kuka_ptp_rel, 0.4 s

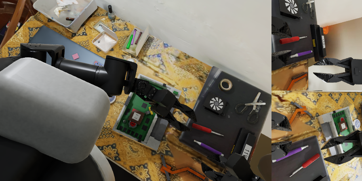R joints 43 -61 -28 -120 -12 13 68, 286 -329 104, 10 56 -82, 98 -17 0, 23. L joints -38 21 -69 -96 22 22 -22, 367 -219 93, 11 -90 -43, -99 -6 -13, 31. Camera 110 -155 977, 26 19 -95, 60 -80 0

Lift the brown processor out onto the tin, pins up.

R: GRIP(23.9)
L: PTP_REL {A1 -16.34, A2 4.94, A3 -10.34, A4 -7.47, A5 -11.48, A6 4.89, A7 -20.56}
L: GRIP(48.3)
